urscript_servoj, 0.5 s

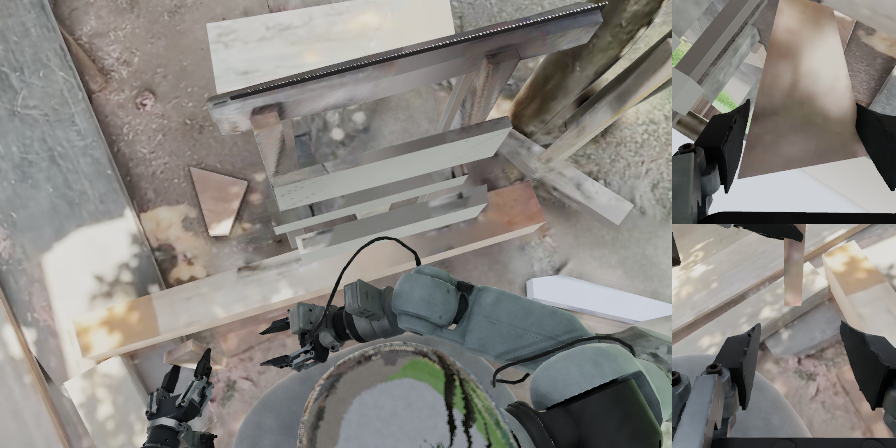R joints -67 54 -11 125 20 -39 -27, 218 113 375, 11 86 -50, 92 -29 -28, 50. L joints 30 7 78 -132 94 37 4, 246 231 367, 73 -42 -54, 10 85 -51, 65. Camera 122 25 1492, 22 -8 -97, -36 -93 0
servoj([-1.1688, 0.9504, -0.1847, 2.1876, 0.3515, -0.6735, -0.4706]) # right
rq_move(116) # right
servoj([0.5320, 0.1207, 1.3593, -2.2952, 1.6473, 0.6524, 0.0672]) # left
rq_move(76) # left

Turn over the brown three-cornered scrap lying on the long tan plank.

servoj([-1.1355, 0.9493, -0.2155, 2.1921, 0.3763, -0.6854, -0.4422]) # right
rq_move(118) # right
servoj([0.5528, 0.1239, 1.3546, -2.3039, 1.6811, 0.6679, 0.0913]) # left
rq_move(188) # left
